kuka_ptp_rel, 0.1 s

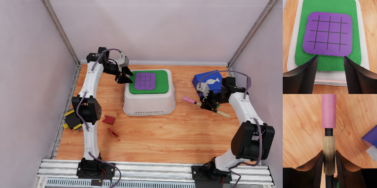R joints -8 96 74 -54 -34 -66, 348 -284 117, 28 53 -80, 89 -46 1, 22. L joints -4 132 137 -81 68 76, 458 133 225, 3 -93 -37, -100 -3 1, 48. Camera -89 48 970, 51 3 -86, 3 -100 -1

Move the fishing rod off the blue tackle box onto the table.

R: PTP_REL {A1 1.17, A2 -1.18, A3 -1.72, A4 -0.53, A5 -0.39, A6 -1.58}
R: GRIP(0.0)
L: PTP_REL {A1 0.00, A2 0.04, A3 0.17, A4 -0.10, A5 0.00, A6 0.00}
L: GRIP(47.1)
